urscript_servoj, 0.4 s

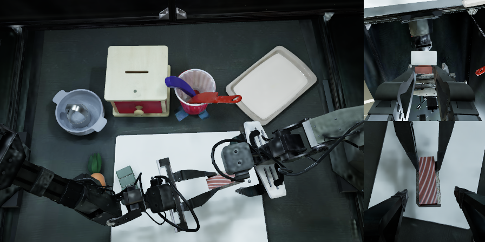R joints 9 -16 43 -1 27 -2, -62 -116 143, -10 55 -83, 98 22 2, 60. L joints -21 29 29 -40 -65 28, -76 -72 125, 22 -97 -2, 97 22 13, 23. Camera -215 -2 866, 35 -1 -94, -4 -100 0
servoj([0.1527, -0.2812, 0.7563, -0.0183, 0.4707, -0.0299]) # right
rq_move(3) # right
servoj([-0.3739, 0.5072, 0.5114, -0.7037, -1.1268, 0.4840]) # left
rq_move(159) # left

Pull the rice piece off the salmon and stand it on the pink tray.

servoj([0.1825, -0.1409, 0.8537, -0.2317, 0.2331, 0.2817]) # right
rq_move(1) # right
servoj([-0.3075, 0.4947, 0.5430, -0.6059, -0.9152, 0.3243]) # left
rq_move(200) # left
